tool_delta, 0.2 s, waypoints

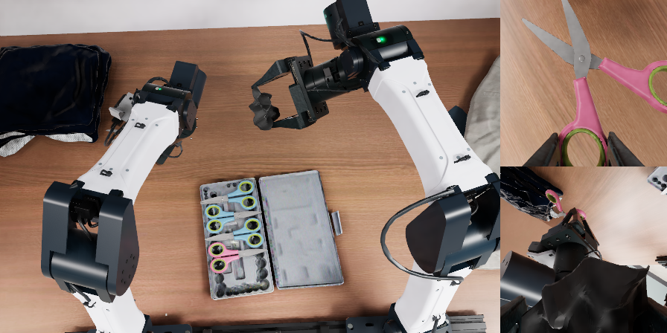R 28 630 355, -81 59 -3, 35 43 -83, 68. L -207 776 349, -47 86 19, 45 5 89, 29. Camera 896, 0 93 36, 100 0 0

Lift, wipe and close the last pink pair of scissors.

R500500500500500500460 L506507471493504549471
